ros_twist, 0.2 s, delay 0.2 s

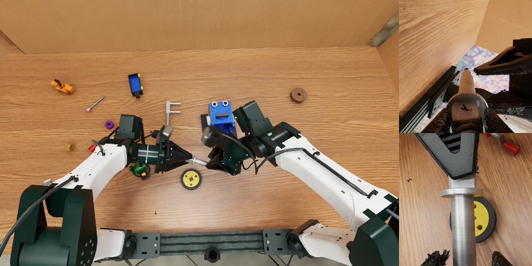R 225 -3 143, -9 69 -72, 90 -25 -35, 27. L 237 67 139, -5 -96 -28, 27 -28 92, 19. Camera 62 39 785, 37 -2 -93, -3 -100 1

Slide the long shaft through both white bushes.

right_twist: {linear: {x: -0.002, y: 0.005, z: -0.005}, angular: {x: -0.01, y: 0.00, z: 0.02}}
right_gripper: {position: 0.027}
left_twist: {linear: {x: 0.000, y: 0.000, z: 0.000}, angular: {x: 0.00, y: 0.00, z: 0.00}}
left_gripper: {position: 0.000}
